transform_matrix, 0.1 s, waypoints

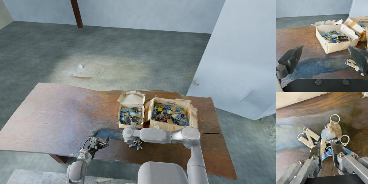R 465 130 48, 31 -4 -95, -10 -99 1, 22. L 420 338 199, 93 -25 -26, -26 -97 0, 88. Camera -52 79 1188, 67 4 -74, 9 -100 3
right matrix: 0.945 -0.100 0.312 0.465 -0.093 -0.995 -0.037 0.130 0.314 0.006 -0.949 0.048; gripper: 0.022
left matrix: 0.253 -0.256 0.933 0.420 -0.063 -0.967 -0.248 0.338 0.965 0.004 -0.261 0.199; gripper: 0.088

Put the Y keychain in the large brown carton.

right matrix: 0.947 -0.103 0.305 0.460 -0.096 -0.995 -0.036 0.135 0.308 0.004 -0.952 0.047
